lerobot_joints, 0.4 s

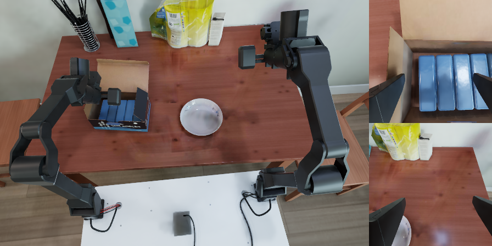R joints 0 75 90 -55 -1 0, 354 -298 333, 76 2 -65, 2 -100 -1, 86. L joints -5 93 70 -39 2 3, 393 268 124, 47 -7 -88, -14 -99 0, 86. Camera -146 -22 845, 48 -2 -88, -9 -100 -2
{"right_j1.pos": 0.3, "right_j2.pos": 74.9, "right_j3.pos": 89.8, "right_j4.pos": -55.5, "right_j5.pos": -1.0, "right_j6.pos": 0.3, "right_grip.pos": 100, "left_j1.pos": -4.5, "left_j2.pos": 93.2, "left_j3.pos": 70.2, "left_j4.pos": -39.2, "left_j5.pos": 1.9, "left_j6.pos": 3.2, "left_grip.pos": 100}

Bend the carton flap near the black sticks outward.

{"right_j1.pos": 0.3, "right_j2.pos": 74.9, "right_j3.pos": 89.8, "right_j4.pos": -55.5, "right_j5.pos": -1.0, "right_j6.pos": 0.3, "right_grip.pos": 100, "left_j1.pos": -1.0, "left_j2.pos": 93.7, "left_j3.pos": 71.0, "left_j4.pos": -39.6, "left_j5.pos": 3.5, "left_j6.pos": 6.6, "left_grip.pos": 100}
